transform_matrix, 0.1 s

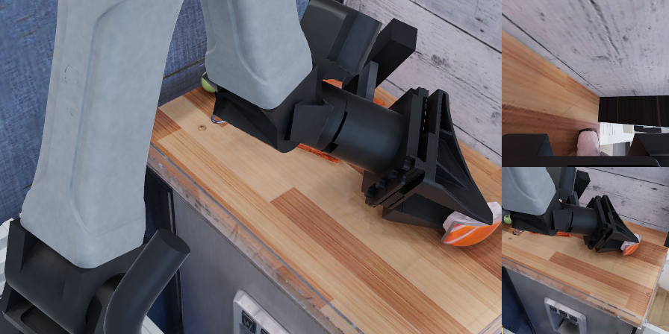R 349 -82 21, 65 -63 -43, 12 -47 87, 25. Camera -107 -329 571, 45 54 -71, 77 -64 0
matrix: 0.754 0.117 0.646 0.349 0.615 -0.471 -0.633 -0.082 0.231 0.874 -0.427 0.021; gripper: 0.025

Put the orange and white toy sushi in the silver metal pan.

matrix: 0.754 0.122 0.645 0.346 0.617 -0.468 -0.633 -0.083 0.225 0.875 -0.428 0.021; gripper: 0.000
